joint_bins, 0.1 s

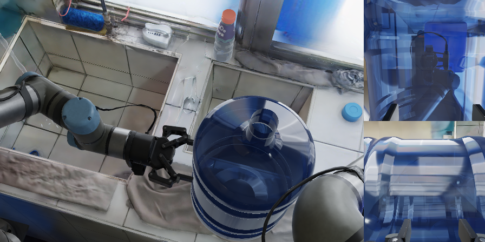R joints -129 -113 -101 -147 139 -91, 289 -452 432, 0 100 0, 0 0 -100, 60. L joints -109 -97 -124 -136 -18 -4, 290 -203 432, 0 -100 -1, 100 0 0, 88. Camera -93 -261 1452, 42 11 -90, 25 -97 0

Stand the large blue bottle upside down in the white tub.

128 128 128 128 128 128 175 128 128 128 129 128 128 255
